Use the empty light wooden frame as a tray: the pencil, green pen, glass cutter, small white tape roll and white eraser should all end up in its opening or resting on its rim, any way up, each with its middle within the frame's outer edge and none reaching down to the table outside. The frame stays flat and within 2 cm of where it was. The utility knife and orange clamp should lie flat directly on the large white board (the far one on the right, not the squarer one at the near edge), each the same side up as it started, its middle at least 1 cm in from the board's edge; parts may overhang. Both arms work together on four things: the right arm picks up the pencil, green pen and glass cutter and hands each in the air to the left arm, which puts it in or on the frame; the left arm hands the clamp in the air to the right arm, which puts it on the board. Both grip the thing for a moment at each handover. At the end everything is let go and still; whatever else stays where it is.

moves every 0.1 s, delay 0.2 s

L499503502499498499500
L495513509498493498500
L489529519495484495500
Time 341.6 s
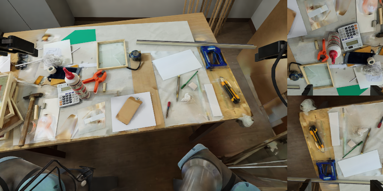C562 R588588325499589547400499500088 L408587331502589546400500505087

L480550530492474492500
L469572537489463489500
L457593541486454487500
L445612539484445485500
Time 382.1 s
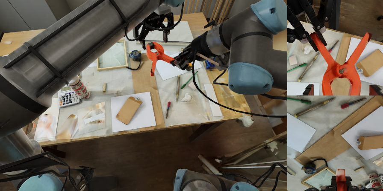C562 R525616346452582531445500416015 L508609360510597476408500461085

L499495502
hold
hold
hold
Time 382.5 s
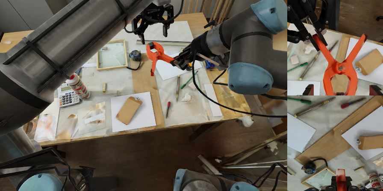C562 R525616346452582531445500416015 L508605361510597476408500461085

L501502499
L501502499
L501502499
L500502499
hold
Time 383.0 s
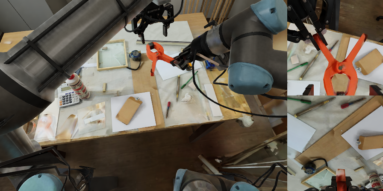C562 R525616346452582531445500416014 L508605361510597476408500461085

hold
hold
L500498500
hold
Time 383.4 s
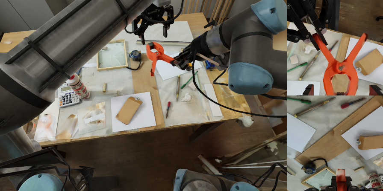C562 R525616346452582531445500416014 L508606361510597476408500461085

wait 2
R502502505
R506511518
R511524536
R518541558
R523560576
R528579589501501500490
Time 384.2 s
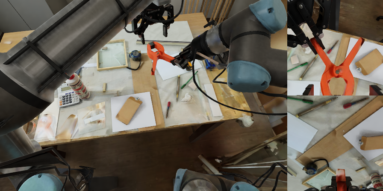C562 R526618350452582531445499416014 L508605361510597476408500461085

R523567571
R525581573
R526593572
R528608572500501500490
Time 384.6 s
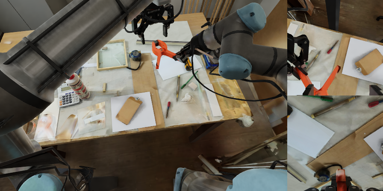C562 R532634368452582531445500416014 L508605361510597476408500461085

R522589556
R521593549
R519590541
R517585534500501500490
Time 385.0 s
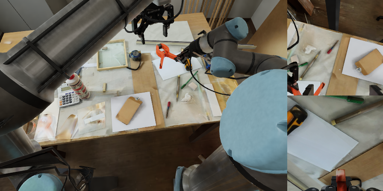C562 R538656385453582532444500417014 L508605361510597476408500461085

R513570526
R509549517
R505529510
R503516505
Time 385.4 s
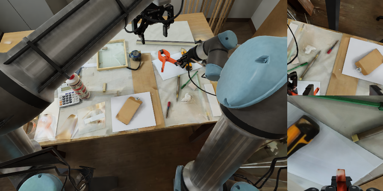C562 R542676393453582532444500417014 L508605361510597476408500461085

R501508503
R501504501
R500502501
hold
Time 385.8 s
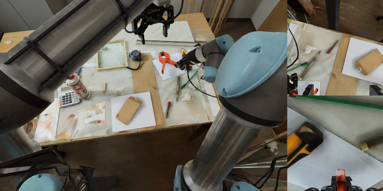C562 R543681395453582532444500417014 L508605361510597476408500461085

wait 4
L497502503
L489508512501501499500
L476517525503502499500
L460529541504504498500
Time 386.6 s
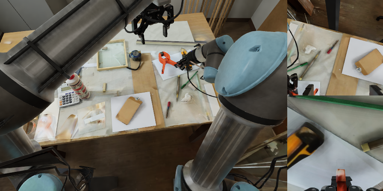C562 R543681395453582532444500417014 L508605361510597476408500461085

L440541556506506498500
L420553568507508498500
L399563576509509498500
L416552560507508498500
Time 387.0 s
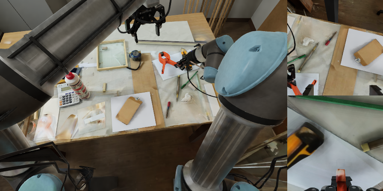C562 R543681395453582532444500417014 L499611370511597479407503464085

L400558561508509499500
L383564560508510499500
L403552546507508500500
L383561546507509500500
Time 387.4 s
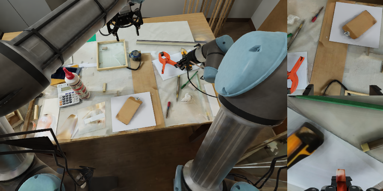C562 R543681395453582532444500417014 L477625386512598484405507471085

L412545531505507501500
L390555530506508501500
L368563526507510502500
L390552519506508502500
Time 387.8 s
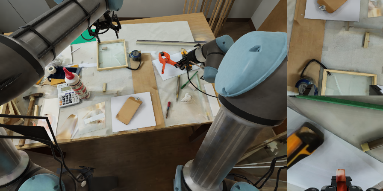C562 R543681395453582532444500417014 L452638398511599489403508478085

L371559513506509503500
L405544507504507503500
L387551500504508503500
L374556492505509504500
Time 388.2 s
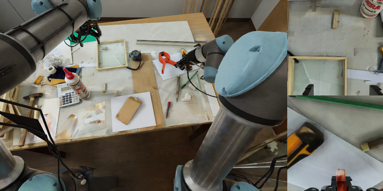C562 R543681395453582532444500417014 L424652404509599494401508486085

L397546491504508503500
L388549483504508504500
L387549476503508504500
L386550470503508505500
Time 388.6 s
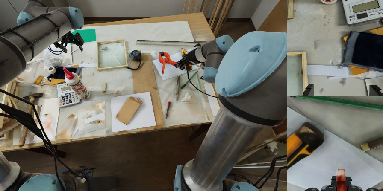C562 R543681395453582532444500417014 L397664404506600497400506493085

L393547467502508504500
L409540469502507504500
L433529474501505503500
L457519482500504502500
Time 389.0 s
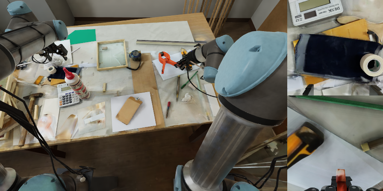C562 R543681395453582532444500417014 L370675398502600499400502499085

L475511489
L487506494
L494503497
L497502499
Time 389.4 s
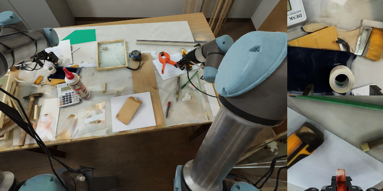C562 R543681395453582532444500417014 L357681393500600500400500503085

hold
hold
hold
hold
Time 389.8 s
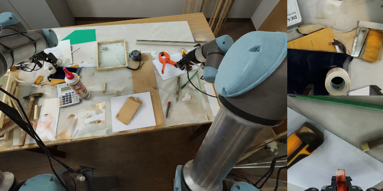C562 R543681395453582532444500417014 L356682392500600499400500504085

hold
R501503500 L502499500501499500476
R501506500 L502500499501499500476
R501508500 L503501498501500500476
R501510500 L503501496
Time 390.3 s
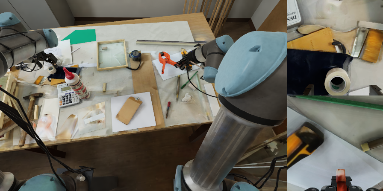C562 R543681395453582532444500417014 L356682392500600500400500504085

R502510500 L503500496500500500492
R502509500 L502500496
R502509500 L502499497
R502508500 L502499497
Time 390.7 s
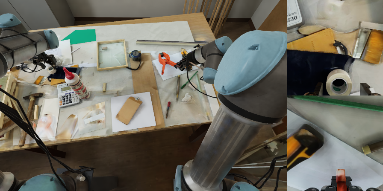C562 R543683395453582532444500417014 L357683392500600500400500503061

R501507500 L502499498
R501507500 L501499498
R501506500 L501499498
R501505500 L501500498
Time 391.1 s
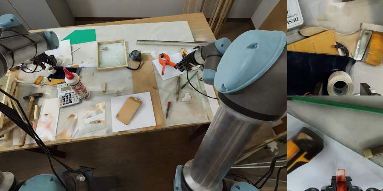C562 R544685395453582532444500417014 L357683391500600500400500503061

R501503500 L501501499
R501502500 L500502500
L500503500
L500503500
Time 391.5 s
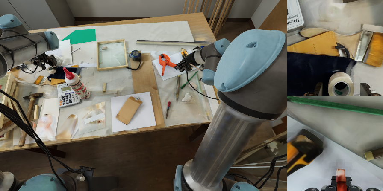C562 R544686395453582532444500417014 L357683391500600500400500503061

L500504500
L500505500
L500506500
L500506500
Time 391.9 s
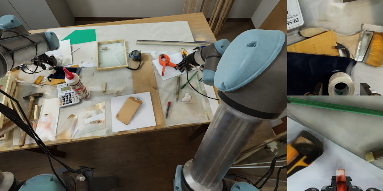C562 R544686395453582532444500417014 L357683391500600500400500503061

L500506500
L500505500
L500504500
L500503500
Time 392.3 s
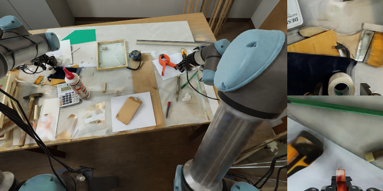C562 R544686395453582532444500417014 L357684391500600500400500503061

L500502500
hold
hold
hold
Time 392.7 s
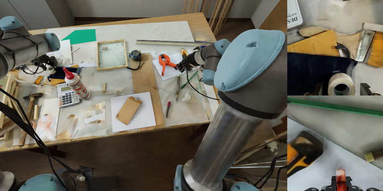C562 R544686395453582532444500417014 L357685391500600500400500503061

hold
hold
hold
R500500501500500500518 L500500500500500500460
R500500501500500500518 L500500500500500500460
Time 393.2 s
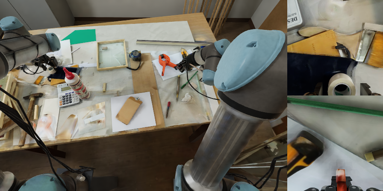C562 R544686395453582532444500417014 L357685391500600500400500503061

R500500501500500500518 L500500500500500500460
R500500500500500500518
R500500500500500500513 L500500500500500500460
L500500500500500500460
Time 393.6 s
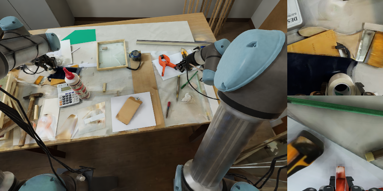C562 R544686395453582532444500417026 L357685391500600500400500503044

L500500500500500500460
L500500500500500500460
hold
hold
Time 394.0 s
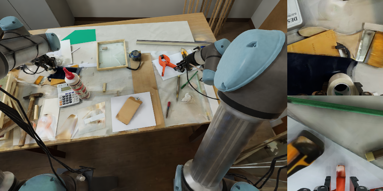C562 R544686395453582532444500417032 L357685391500600500400500503042

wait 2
R503486494499502500500 L504483500
R505471489499503500500 L507466501
R489457485495509498500 L525451506500497500490
R472448483492515497500 L541441510501495500490
R468456485492514497500 L543449510501494500490
R470466488494512497500 L539459509501495500490
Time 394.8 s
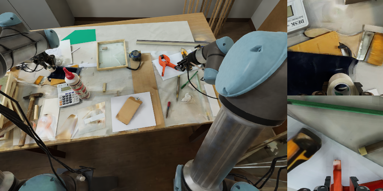C562 R544681393454583532441499419032 L360679391500600499400500503042

R477476492496509498500 L531469507501496500490
R483484494497507498500 L525476506500497500490
R486488496498505499500 L522480505
R489490497498504499500 L519482505500498500490
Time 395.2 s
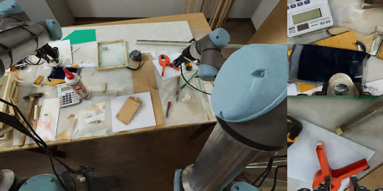C562 R536672390460586532433496426032 L369669393500600500400500498042

R490491498498503499500 L517484504
R491492499498503499500 L515485504501498500490
R492492499499503499500 L514487504
R494493499 L512488503
